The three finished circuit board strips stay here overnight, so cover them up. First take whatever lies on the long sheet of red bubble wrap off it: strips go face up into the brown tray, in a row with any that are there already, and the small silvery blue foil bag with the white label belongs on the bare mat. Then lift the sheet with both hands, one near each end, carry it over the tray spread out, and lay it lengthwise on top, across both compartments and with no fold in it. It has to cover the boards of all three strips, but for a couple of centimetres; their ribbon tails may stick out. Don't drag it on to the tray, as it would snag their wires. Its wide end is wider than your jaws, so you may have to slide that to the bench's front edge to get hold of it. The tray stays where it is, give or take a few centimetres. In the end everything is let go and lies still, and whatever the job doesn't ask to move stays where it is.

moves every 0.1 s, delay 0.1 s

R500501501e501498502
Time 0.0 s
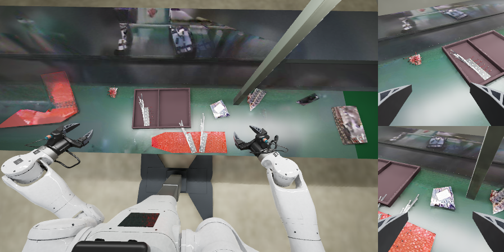C578 R569677283469559575593501538089e583610162 L365676286531559574592502460090e390665179

R500503504499500498500e504494506
R499505508497501495500e507489514
R494509512496500493500e510485521
R485513514496499492500e512484529
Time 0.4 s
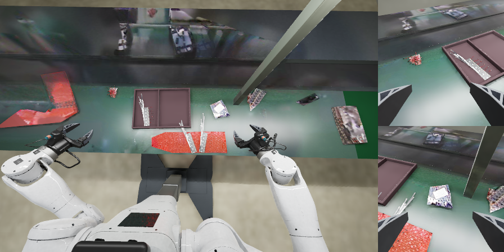C578 R569679285473562574593497536089e585607166 L365676286531559574592502460090e390665179

R478519515496499492500e512485536
R468524515495498493500e511489543
R458530512494497494500e508496548
R448536507494497496500e505504550
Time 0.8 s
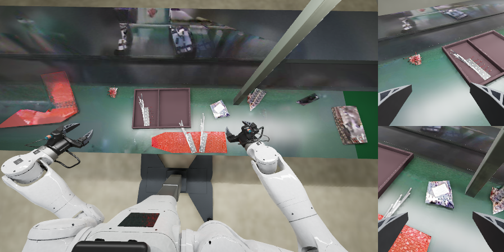C578 R561687292481569570592489536089e589602181 L365676286531559574592502460090e390665179

R440540499493498498500e501513550
R434542490493498499500e497521547
R431541482493499501500e493529542
R431539475492500502500e489535535
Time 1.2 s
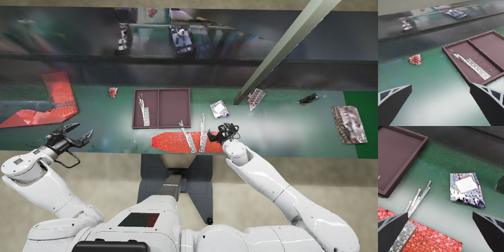C578 R538703291484576563592488538089e589608200 L365676286531559574592502460090e390665179

R433535470491501503500e487538528
R439529467492501504500e486537520
R448523467493501504500e486534513
R458518470493502503500e487529508
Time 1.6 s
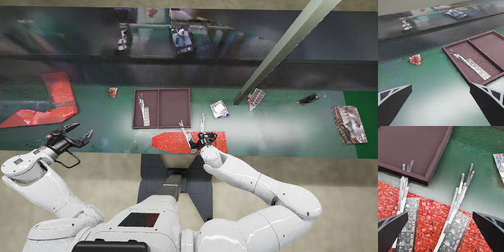C578 R514717279483582555593495537089e584622211 L365676286531559574592502460090e390665179

R469511477495502503500e489522504
R481505486497501502500e494513501
R492502494e497506500
R497500499
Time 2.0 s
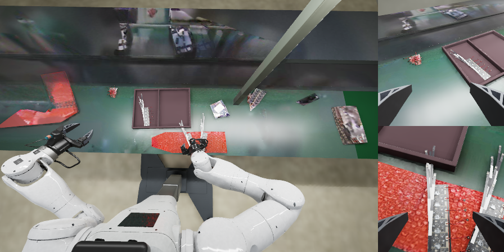C578 R504721271482585550594500535089e580630212 L365676286531559574592502460090e390665179

hold
hold
hold
R500503499500500500466
R500505499500500500466
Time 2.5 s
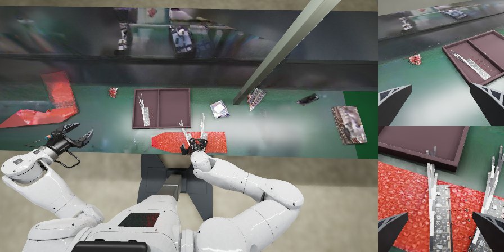C578 R503721270482585550594500535082e580630212 L365676286531559574592502460090e390665179

R500506500500500500480
R500506500
R500507501
R500507500
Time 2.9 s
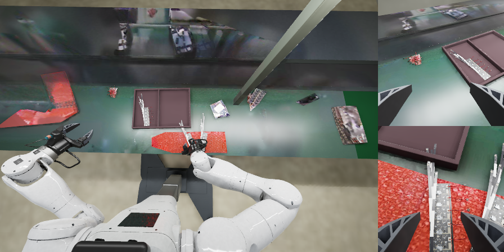C578 R503723271482585550594500535056e580631213 L365676286531559574592502460090e390665179

R500506500
R500506500
R500507500
R500507500
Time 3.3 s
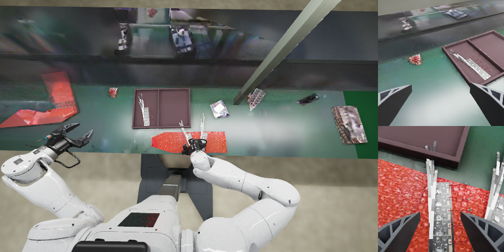C578 R503725271482585550594500535056e579632213 L365676286531559574592502460090e390665179

R500507500
R501506500
R501506500
R500507500
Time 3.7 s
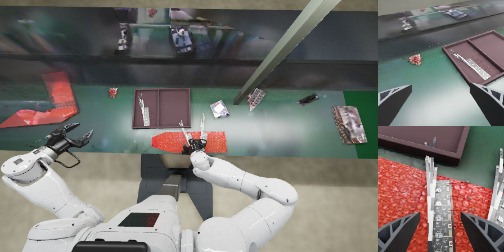C578 R503728271482585550594500535056e578633213 L365676286531559574592502460090e390665179

R500507500
R500507500
R500506500
R500506499
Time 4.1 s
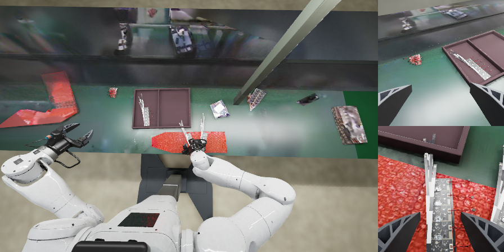C578 R503730271482585550594500535056e577634214 L365676286531559574592502460090e390665179

R500505499
R501504500
R500503500
R500503500
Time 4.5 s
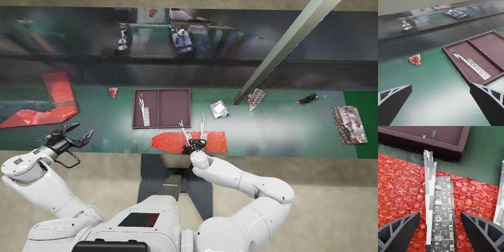C578 R503732271482585550594500535056e577635214 L365676286531559574592502460090e390665179

R500502499
R501502499
R501503499
R501503500
